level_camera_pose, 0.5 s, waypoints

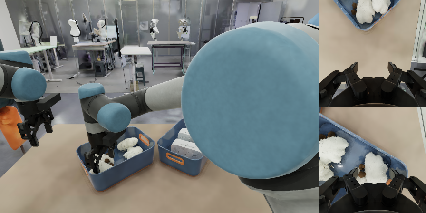R -207 475 504, 0 100 0, -37 0 -93, 78. L -430 379 537, 0 100 -1, -1 -1 -100, 76. Camera 554, 0 43 90, 100 0 0
R448619376500600500463500407078 L392595384500600499499499400076

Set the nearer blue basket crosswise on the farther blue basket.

R453602376500600501486501401038 L392595384500600500498500400076
